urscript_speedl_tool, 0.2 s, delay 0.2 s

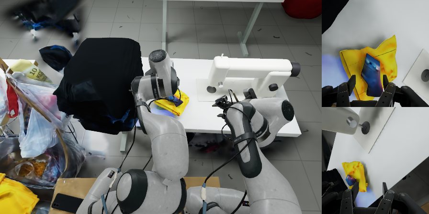R 277 795 500, -37 79 49, 47 62 -63, 55. L 53 839 632, 17 96 22, 79 -27 55, 61. Camera 1707, 1 84 55, 100 -1 0

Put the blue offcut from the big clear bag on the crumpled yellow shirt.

speedl(in_tool([0.000, 0.000, 0.000, 0.00, 0.00, 0.00]), a=5) # right
rq_move(97) # right
speedl(in_tool([-0.035, -0.009, -0.034, 0.00, 0.00, 0.00]), a=5) # left
rq_move(83) # left
